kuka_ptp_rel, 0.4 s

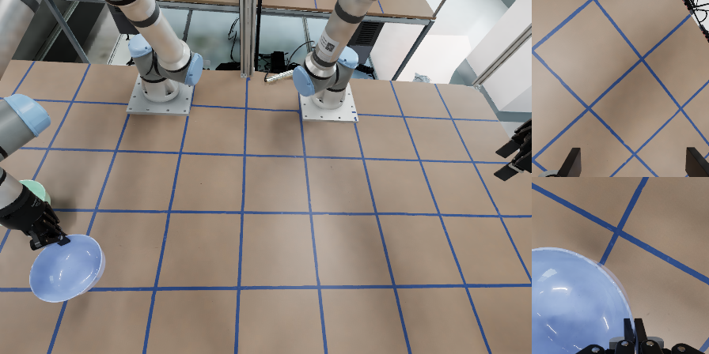R joints 70 -67 88 -121 -79 42, 695 -435 179, 20 12 -97, -85 -47 -23, 4. L joints -58 -102 -66 -97 76 -18, 607 520 424, 18 -16 -97, 73 -64 24, 87. Camera 861 7 820, -48 8 -87, 2 100 8

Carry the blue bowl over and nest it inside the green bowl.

R: PTP_REL {A1 -11.66, A2 -5.57, A3 8.88, A4 -3.29, A5 0.58, A6 -1.35}
R: GRIP(0.0)
L: GRIP(87.2)
